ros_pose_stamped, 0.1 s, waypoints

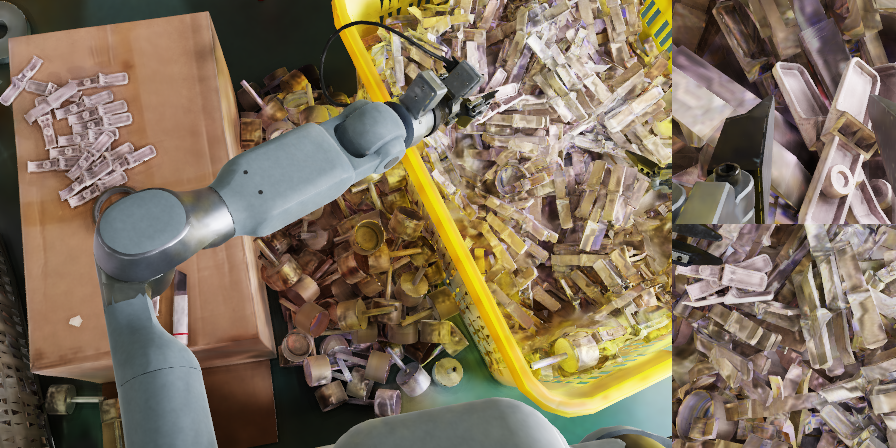R 421 -448 192, 75 32 -57, 40 -92 2, 101. L 599 -280 50, 40 -76 -50, -88 -47 1, 35. Camera 108 60 1105, 27 -5 -96, -18 -98 0
right_pose: {position: {x: 0.4207, y: -0.4475, z: 0.1923}, orientation: {x: -0.868, y: -0.185, z: -0.453, w: 0.086}}
right_gripper: {position: 0.1014}
left_pose: {position: {x: 0.5989, y: -0.2803, z: 0.0502}, orientation: {x: 0.744, y: -0.446, z: 0.425, w: 0.259}}
left_gripper: {position: 0.0351}

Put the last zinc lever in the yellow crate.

left_pose: {position: {x: 0.5978, y: -0.2751, z: 0.0740}, orientation: {x: 0.743, y: -0.447, z: 0.425, w: 0.259}}
left_gripper: {position: 0.0383}
